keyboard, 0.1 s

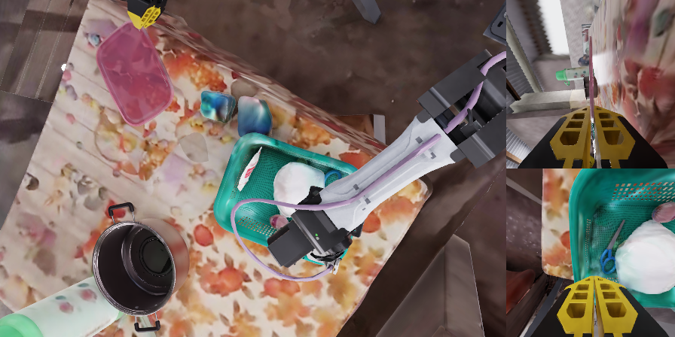R -152 816 -164, -6 99 -12, -98 -4 21, 0. L -603 824 213, -44 7 -90, 4 100 5, 2. Camera 696, -37 92 -11, 93 38 0

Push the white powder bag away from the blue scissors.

R> a2 f10 s1 L> x2
